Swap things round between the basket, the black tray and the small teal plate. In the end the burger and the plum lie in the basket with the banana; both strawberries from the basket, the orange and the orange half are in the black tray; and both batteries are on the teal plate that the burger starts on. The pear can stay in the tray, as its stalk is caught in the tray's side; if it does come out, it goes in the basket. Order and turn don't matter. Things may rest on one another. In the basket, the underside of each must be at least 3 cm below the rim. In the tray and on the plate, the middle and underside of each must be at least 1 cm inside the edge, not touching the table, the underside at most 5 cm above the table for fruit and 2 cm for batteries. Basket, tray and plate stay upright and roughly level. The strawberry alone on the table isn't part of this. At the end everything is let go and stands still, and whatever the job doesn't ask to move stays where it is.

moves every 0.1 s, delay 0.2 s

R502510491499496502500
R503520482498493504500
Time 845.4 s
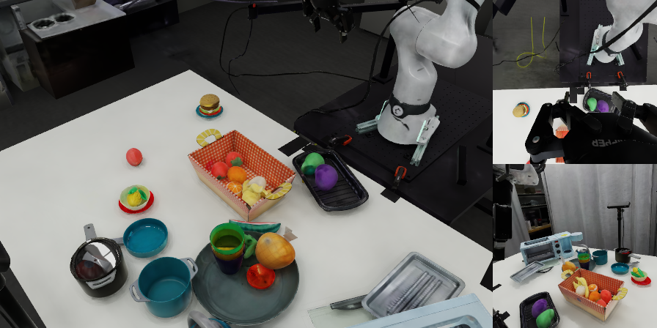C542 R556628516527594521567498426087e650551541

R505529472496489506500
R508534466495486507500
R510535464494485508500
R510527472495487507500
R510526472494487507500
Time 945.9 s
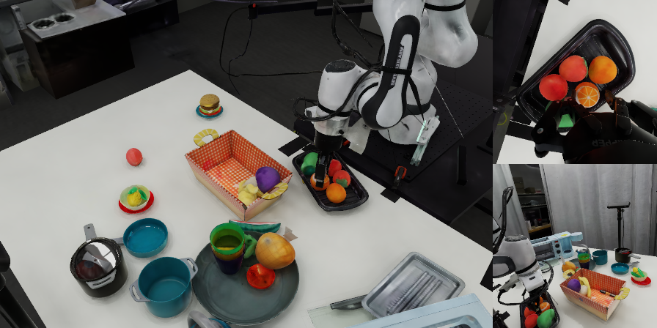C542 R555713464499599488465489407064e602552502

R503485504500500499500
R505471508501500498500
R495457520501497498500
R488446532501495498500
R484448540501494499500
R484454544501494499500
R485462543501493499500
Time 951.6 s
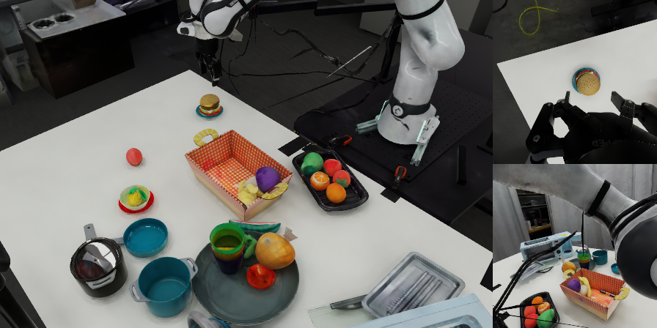C542 R467691562501600503550502414085e567571525

R495506499497501501500
R495503499497501501500
R495501499497502501500
R495500498497502501500
R496501498497502501500
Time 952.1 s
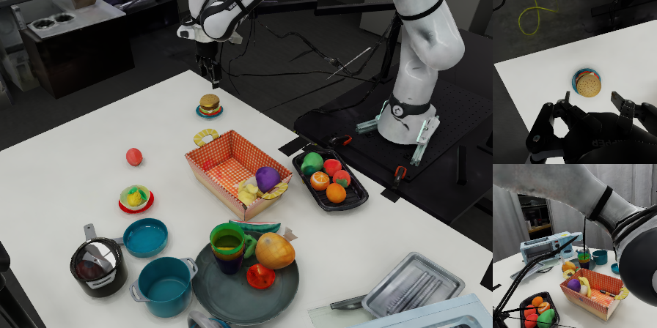C542 R467693562501600503551502414085e566572525

R496501498497502501500
R497501498497502501500
R496501498497502501500
R497501498497502501500
R496501498497502501500
R496501498497502501500
R497501498497502501500
R497501498497502501500
R498513495497502501500
R500524493497502501500
R500536492497501501500
R502544493497501501500
R502541495497502501500
R502534497497502501500
R501526498496502501500
R500521497496501501500
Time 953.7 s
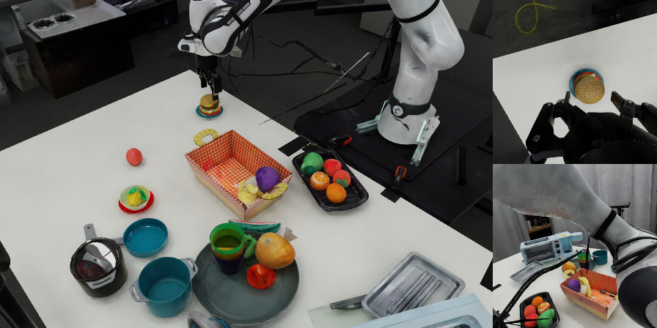C542 R467705561501600503551502414085e562577525

R499516497496501501500
R498513497497501501500
R497508497497502501500
R496505497497502501500
R496502497497502502500
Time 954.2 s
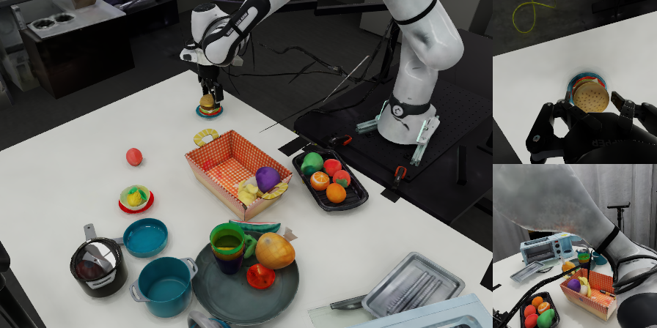C542 R468713561501600503551502414085e559580526

R496501497496502502500
R496501497496502501460
R497501497496502501460
R497501497497502501460
R497501497497502501460
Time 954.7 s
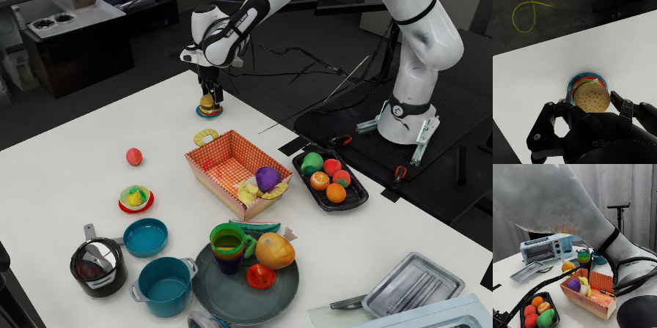C542 R468713561501600503551502414077e559580526

R500504496497502500460
R500504496497502500460
R500504496497502500460
R500504496497502500490
R500504497497502500490
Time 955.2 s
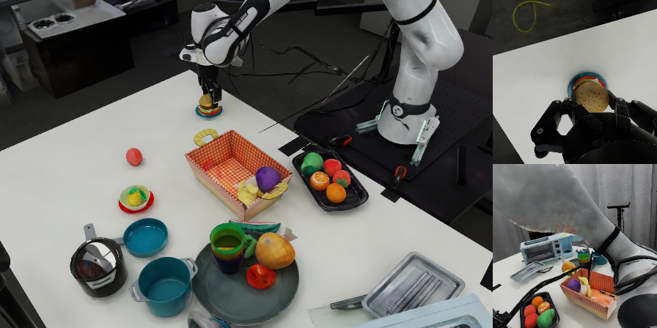C542 R467712561500600503551502414065e559580526

R500504497497502500490
R500504497497501500490
R504496495497501498490
R509489494497501497490
R509474494497501497490
R509459494497501497490
